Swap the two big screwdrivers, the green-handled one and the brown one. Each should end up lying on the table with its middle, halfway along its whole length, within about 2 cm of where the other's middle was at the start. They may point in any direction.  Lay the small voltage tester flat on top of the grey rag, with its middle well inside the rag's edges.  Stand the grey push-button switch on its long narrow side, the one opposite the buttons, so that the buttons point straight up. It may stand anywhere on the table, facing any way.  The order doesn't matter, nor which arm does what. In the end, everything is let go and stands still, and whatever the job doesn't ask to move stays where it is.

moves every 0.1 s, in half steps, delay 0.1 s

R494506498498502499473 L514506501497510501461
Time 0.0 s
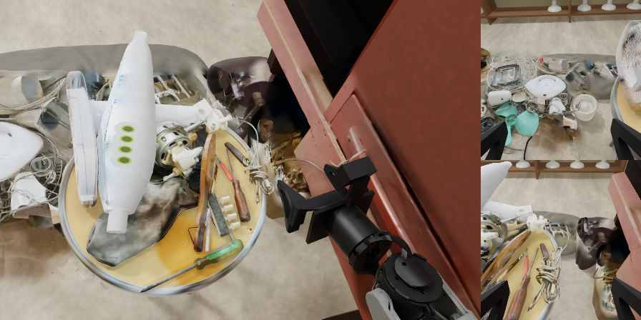C558 R548614316464536586592499538087e603602166 L433610271464534587593504537089e496602125

R487514495494502500473 L526504506494518504461
R480520492490504498482 L541510506490528504475
R477522493488504497500 L549512507489534506495
R473522493489504500500e487506510 L549512507489536506500
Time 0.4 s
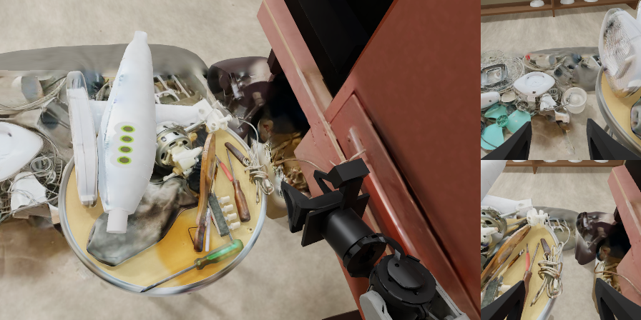C558 R546617314467541585593499536060e601603166 L441613272479539590598506520049e489601121

R476522495490506498500e493506512 L547514506489534506500
R474524494488504497500 L546512508489534506500
R478522496488504497500 L550512509489536506500
R478522496490506498500 L545510511488536508500
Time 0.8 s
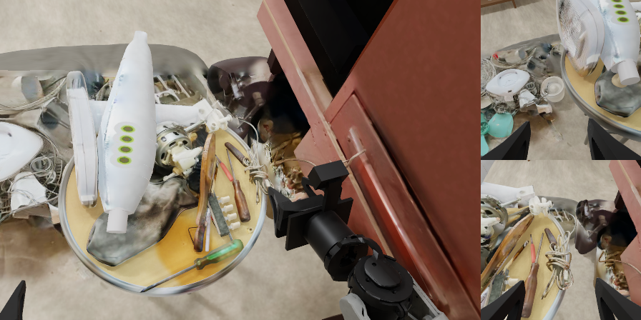C558 R543621313472547584595499532060e598604167 L453618272502547588599508494049e474599118

R473522493489506500500 L543510511490534509500
R471524491487504499500e490506513 L545510511491534507500
R474522494488506497500e497508518 L545512511489536506500
R474522494490502498500 L542512513489536506500
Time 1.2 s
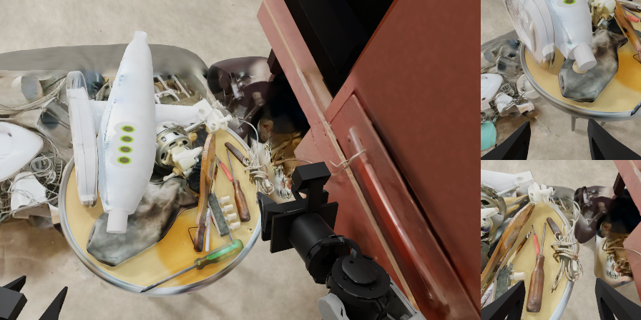C558 R538625311477554581596500527060e593604168 L465622273522555580594509468049e459598121

R478524496490504498500 L539508516493534508500
R478522496488504497490 L542508514493534508500
R474520496489502500490e493508519 L544510513491534507500
R478514500493500501493e509508525 L542510514491534507500
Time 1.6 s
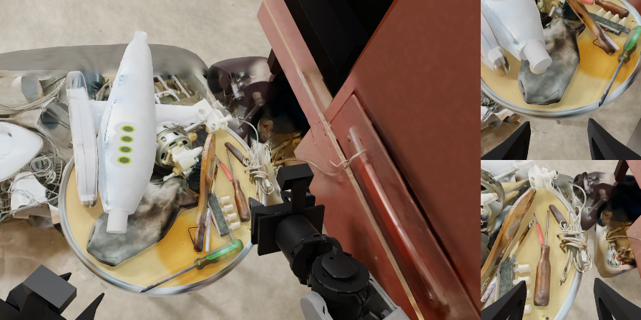C558 R535628311481560578597500524051e591605170 L476627273540563567583507444049e446597129

R488514504494498500500 L538508517491534507500
R494516504493500497500 L540508518491534507500
R491514505494500500500 L538506519493534508500
R491508505e518506524 L518498520498520506500
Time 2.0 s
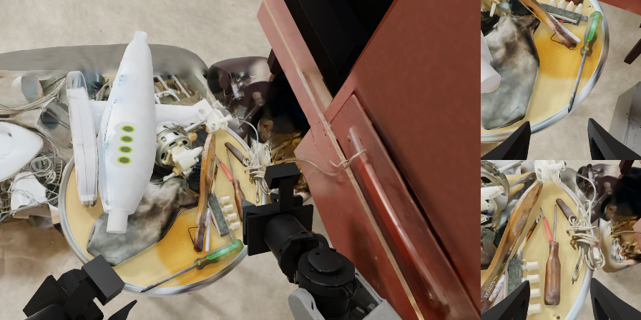C558 R533631311481562576597499525051e592607174 L486631274553569549566503425049e436596139

R490510503496500500500e525506525 L512496520499516504500
R496510505 L518502514497518503500
R496510505496498499500 L529508507494522504500
R492508499 L515496517500514504500
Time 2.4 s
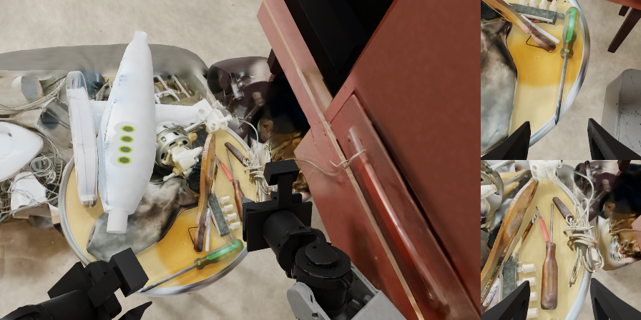C558 R533632312483564575597499523051e595607177 L492634274558572538555500417049e431596148

R491506501496498500500e512504518 L505492519503510503500
R491508501e516504519 L508496512501510503500
R490508503496498500500 L514502508497510501500
R495508502 L513498510499510502500
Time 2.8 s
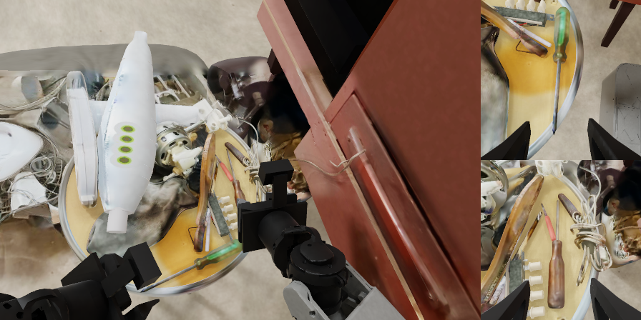C558 R532633312482565574597500524051e596608179 L494634275559574533550498413049e430596153

R493508501e511504515 L510494513501508503500
R491510501496498500500e514504519 L506492513
R494510504 L503492510
R497506503 L501494507
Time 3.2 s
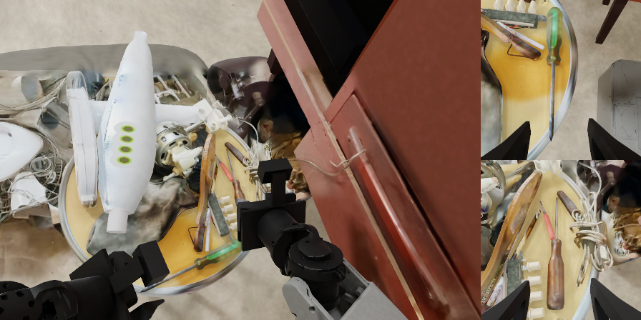C558 R532634313482566573597500524051e597608181 L494634275559575530547498412049e429596155

R494506500 L501494507
R494504498 L503494508
R494504498 L502494505
R494504498 L501496503
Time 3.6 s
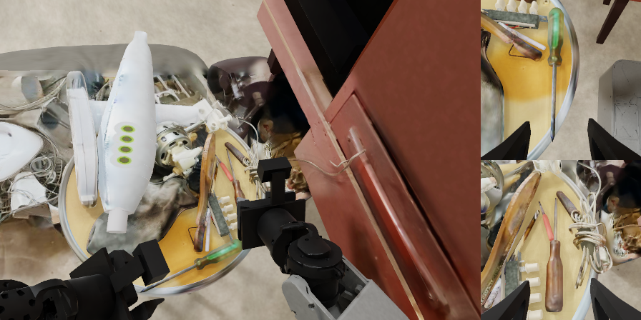C558 R532634313482567573597500524051e597608181 L494634276559575531547499412049e429596156

R494504500
R494504498
hold
hold
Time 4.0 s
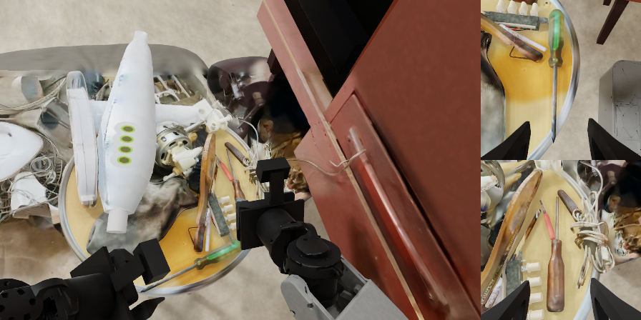C558 R531634312482567572597500524051e597609182 L495634276559575531547499412049e429597156

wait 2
R494510519496500500472 L517508511500502500476
R489518539495502502472 L536518523500502500476
R483524558495502502484 L555524535501502498487
R482524566494502504500e483514571 L562526540
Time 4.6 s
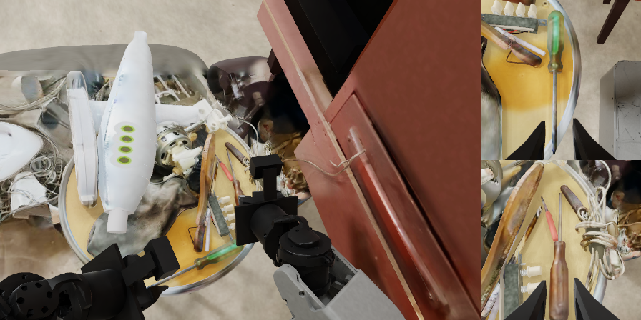C558 R529638317482569570597501524023e595610187 L500637279560575529545499411024e432599159

R489516545e499510556 L538516530
R497516533496500499500 L524518520
R502526527494502498500 L519530518500500500500
R498536521493502497500 L516534515
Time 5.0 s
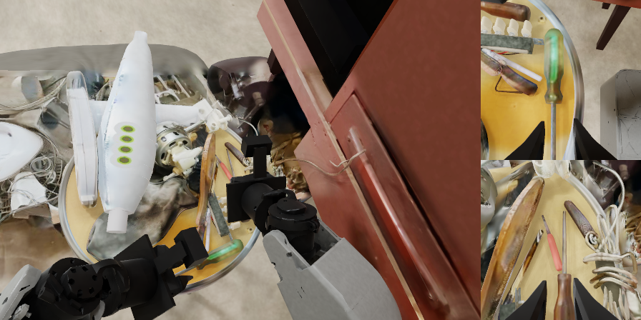C558 R526643324481572566597503524023e593612196 L506642283560574530545499411025e438602164

R498528516e512502530 L518532509
R496514511e522500526 L509520506
R503508510 L505512504
R506508507 L504506501
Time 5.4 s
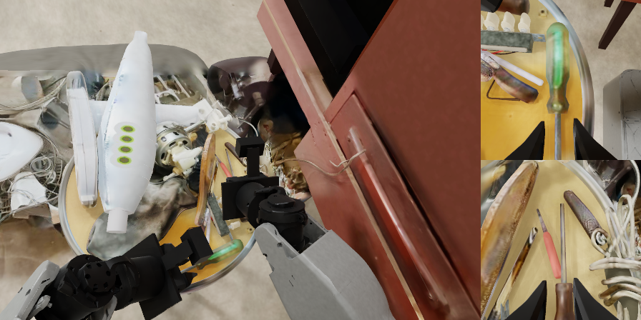C558 R526647327482574565597503523023e593612200 L508646285560574530545499411025e440603166

R501504503 L502504501
R501502503500500500477e515500510 L502502501500500500476
R501500503500500500477e515500510 L502502501500500500476
R503500503500498500482 L502502501500500500489
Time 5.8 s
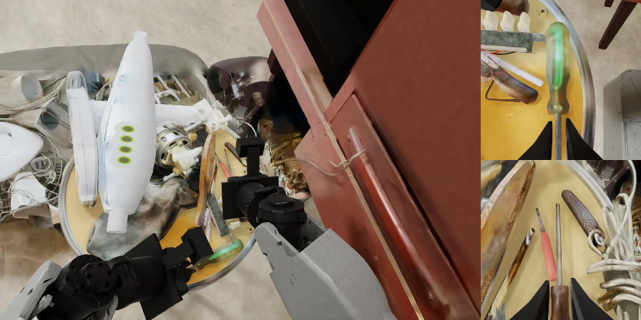C558 R526648327482574565597504523018e595612201 L508647285560574530545499411005e440603166

R502500501500500500483 L503502499500500500495
R501500498500500500483 L503500499500500500495
L500500500500500500495
R501484498504500501490 L496480499
R501468496508500501490 L493460495
R501456487512500503490 L480452492506510502496
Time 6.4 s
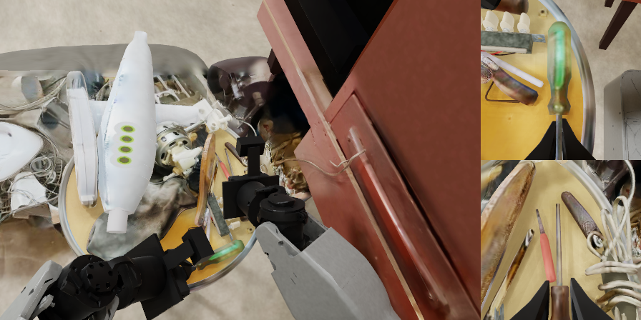C558 R526645327481572566597504523018e597612201 L509645284560574529545499411005e439602166

R500456478512498503490e541494488 L466454489511518504496
R501468464509496499490e550492488 L444470489518524509495
R505478461507494499490 L438484482520530510495
R506482459507496499490 L436492477520532510495
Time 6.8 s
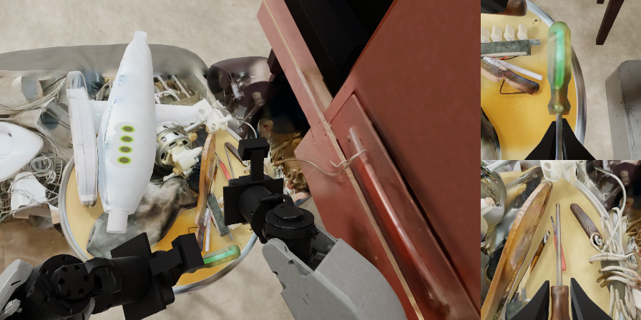C558 R525638321479568571597503526018e603611198 L502638281562574527530510405005e430598165

R504482458508496497490 L438494477520532510496
R500480463505496498490e534492485 L440492478520532510495
R502480473e528492494 L440490478520532510495
R505478487 L440488478520532510495
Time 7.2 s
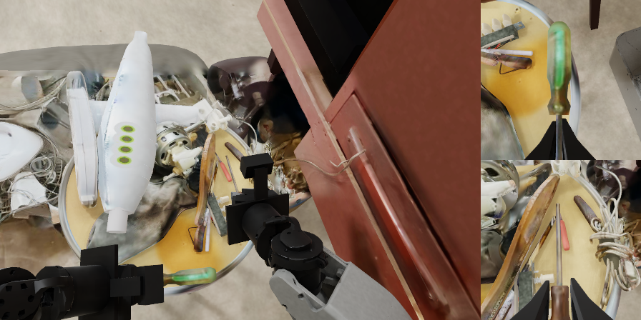C558 R525636314478566572596500529018e608609195 L491638277564574523507525403005e420590162

R501478492 L438490477520532510496
R498486495 L440490478520530510496
R499494497 L440492478520530510495
L442490477520530510496
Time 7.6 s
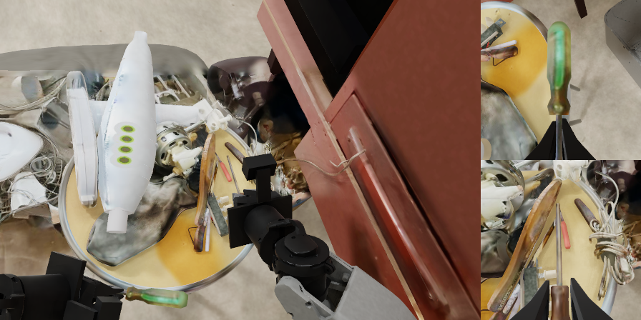C558 R525633313478565573596500529018e610609194 L481636272564575519483537409005e412583159

L447490481518526509496
Re512498509 L461490489512518507496
Re513498510 L469488492510518506495
R503498503 L475484497513518505496
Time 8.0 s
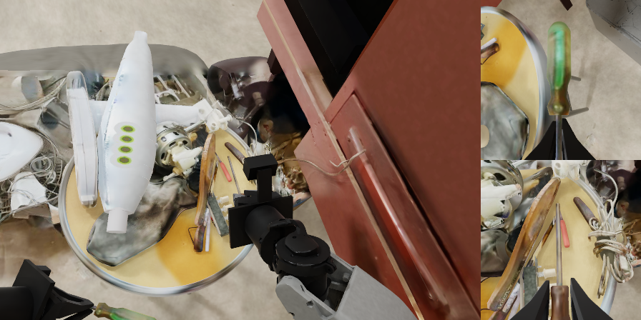C558 R526633313479566572596500528018e610609195 L473636268563576515467544417005e406578157

L476486495511516504495
L478488496509512504496
L486490499506508502496
L490484503507508503495
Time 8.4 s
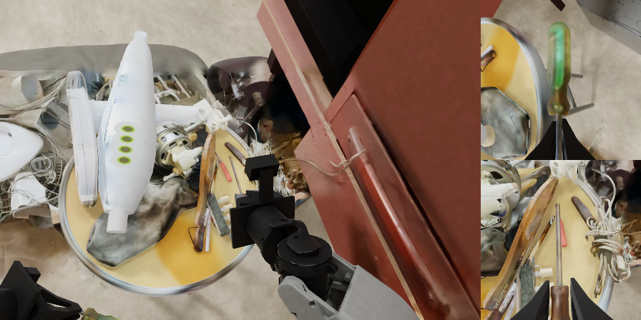C558 R526633313479566572596500528018e611608195 L470635267563577514458548423005e404576156

L492480503507510503495
L492476503509512504495
L491480505507510503496
L494486504506504502495
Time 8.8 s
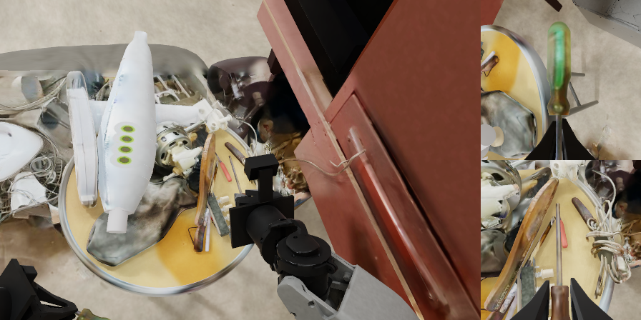C558 R526633313479565573596500528018e611608195 L469632267562577513452551429005e403574157

L497490503
L497494501
L497494503
L497494503
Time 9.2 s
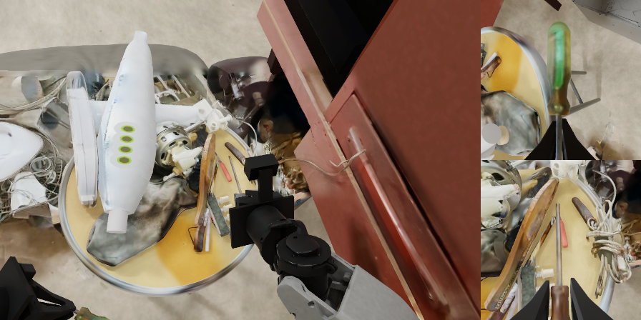C558 R526633313479565573596500528018e611608195 L469631267562577513451551429005e403574157

L497494503
L497496501
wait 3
R499498502502498501490e504500501
R494494504506496502490e504500501
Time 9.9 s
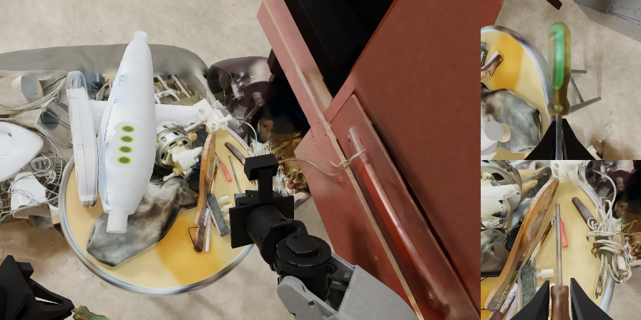C558 R526633313479565573596500528018e611608195 L469631267562577514451551430005e403574157

R487488510509492504490e506500502
R480482513513488505490e505500504
R473476513517482505490e505498504
R468470515522478504490e507498503
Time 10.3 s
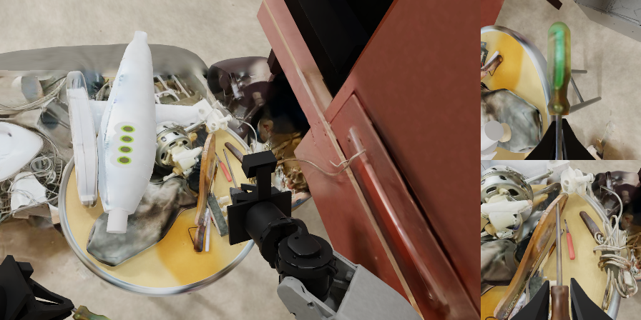C558 R522629316470557576593501536018e612608196 L469631267562577514451552430005e403574157

R463466511524474505490e507498505
R458464507526470504490e509498506
R453464499527464502490e510498506
R451468489529460498490e510498506
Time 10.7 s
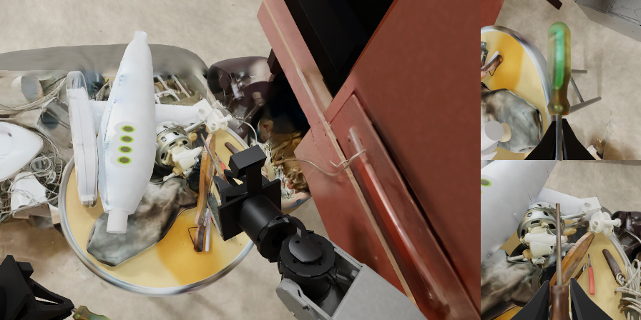C558 R513621317451542577583496556018e614608197 L469631267562577514451552430005e403574157

R450472480530456495490e510498506
R452482468528452490490e512498507
R454492458527448485490e512498507
R460504450524448482490e512498507
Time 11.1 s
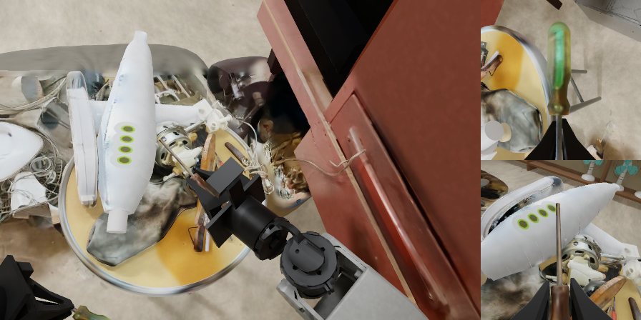C558 R501616310428530562558477578018e616607198 L469631267562577514451552430005e403574157

R467518442522448477490e512498507
R479532438520448471490e512496507
R492542439519450469490e510496506
R502550441515452467490e510498506
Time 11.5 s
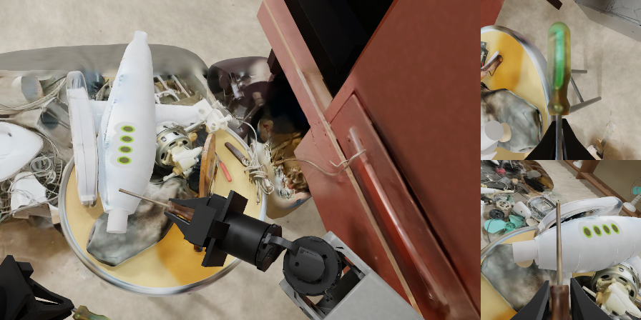C558 R496620296415538537519457588018e618607199 L469631267562577514451552430005e403574157

R513556445513456467490e509498506
R521558452511462466490e509498506
R526554461509466467490e507498505
R530548469506472470490e507498505
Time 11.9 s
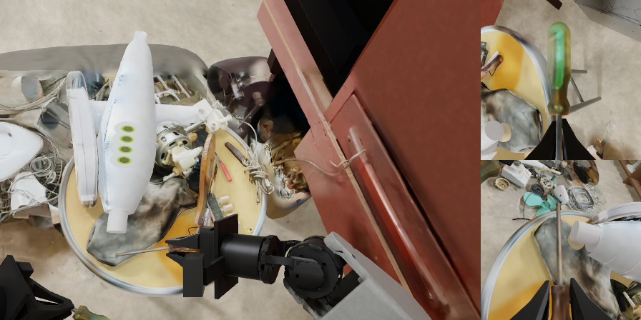C558 R499632286418556515482450585018e620606200 L469631267562577514451552430005e403574157

R529540477505478476490e505498504
R525530486503486482490e506498502
R518520492503492488490e502500501
R510510497500496494490e500500500
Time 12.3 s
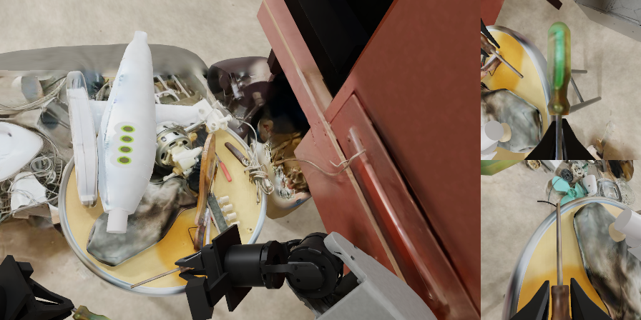C558 R503638282425566508466451580018e620606201 L469631267562577514451552430005e403574157

R503506497
R503504499
R504504501
R502504501
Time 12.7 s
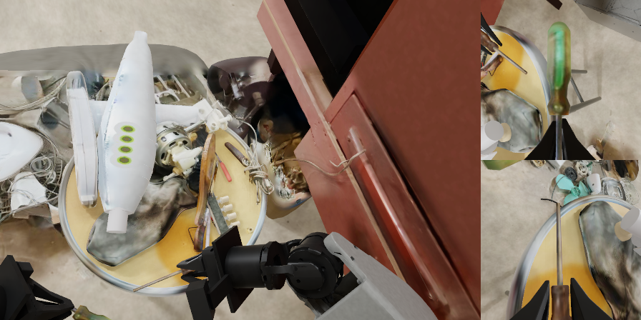C558 R503638281425566507465452580018e620606200 L469631267562577514451552430005e403574157

R502504501
hold
R502510505e492502493
R503530510e477506482
R503548510e462510470
R497544501e465508469
R497522492e480504479
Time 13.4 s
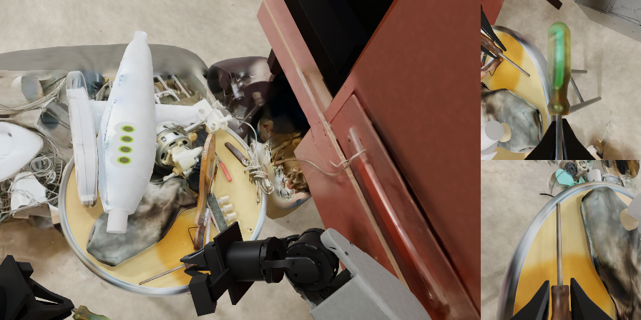C558 R504645285426567508464451580018e616607199 L469631267562577514451552430005e403574157

R499506493
hold
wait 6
R500500500500500500514 L500500500504508501495
R500500500500500500508 L500500500509516504495
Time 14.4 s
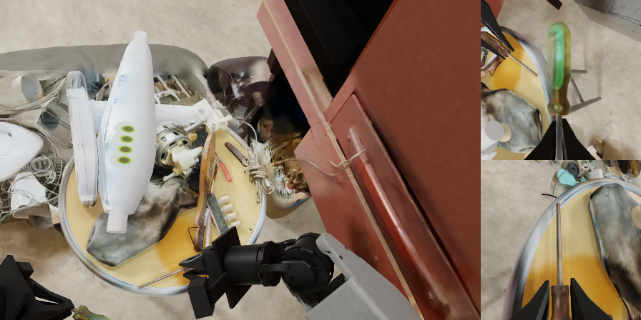C558 R504645284426567507465452580018e615608197 L469631267562577513450552431005e403574157

R504490500500500500507 L500502500515524506495
R509478499 L499500502516528509495
R513470499500500500496 L499500502512524507495
R512468498 L503500503509516504495
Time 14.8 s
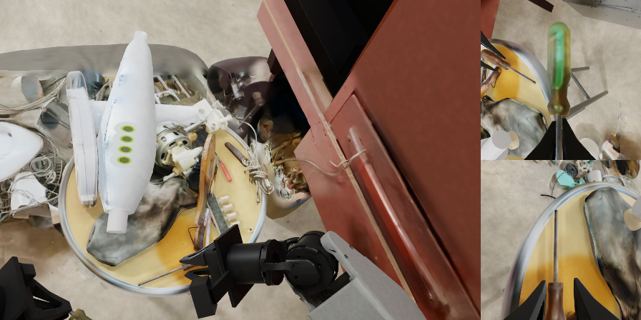C558 R505641284425566508465451580023e615608196 L468631267560580511436555446005e402573158

R512474496 L503500503508510501495e487488510
R510482497 L504502501506508502495e486482509
R507486499 L496500500
R505488498 L489496506
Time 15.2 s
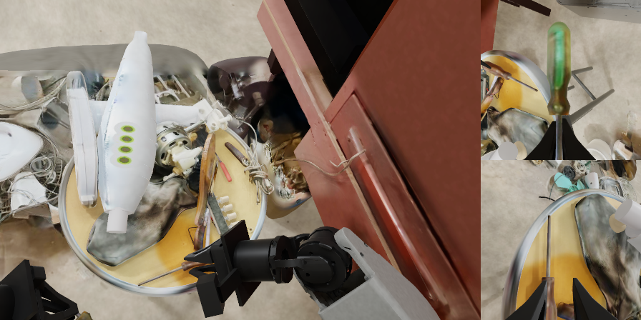C558 R506636284425566508465451580022e616607196 L469631266560579510434557451005e401572159

R504488500 L494500504
R505488498
R507488499 Le486482507
R506490500 Le484480509
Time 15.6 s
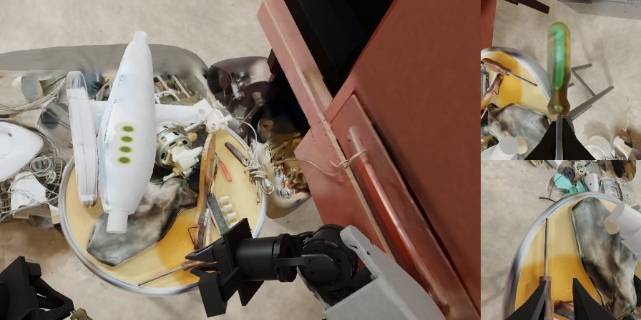C558 R506633284425566508465450579022e617607196 L470631267561579510433557452005e400571160

R504496500 L493498501
L493494508
hold
R503504499 L504506495
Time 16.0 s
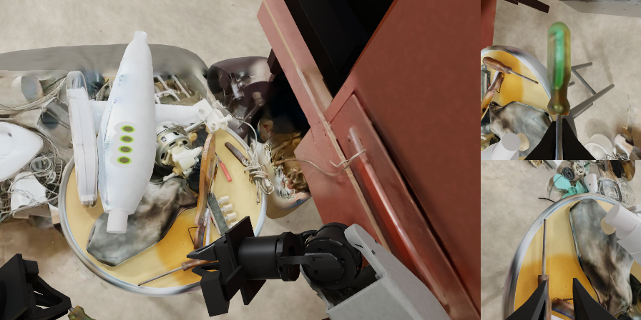C558 R507632284425566508465450579022e617607196 L468630267560580510433557453005e399570161

R503504499 L503502497
hold
hold
hold
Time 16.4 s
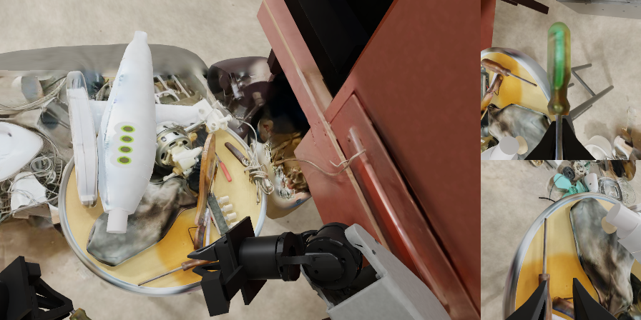C558 R507633284425566508465451580022e617607196 L468630267560580510433556452005e399569161

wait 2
R499498504499502502500e500500500
R491490512499508508500e496502500
R480480522497516514500e491502501
R474470537496524522500e485504500
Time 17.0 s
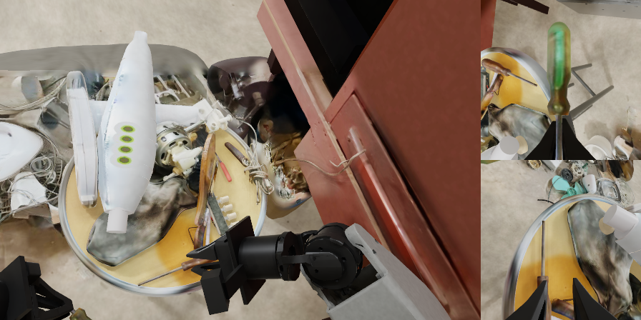C558 R506631285423563510471451582022e617607196 L468631267560580510433556452005e399569161

R471464551493532527500e480506503
R470456564489538532500e473508502
R476454577487544533500e468510505
R486456589486550535500e465510506
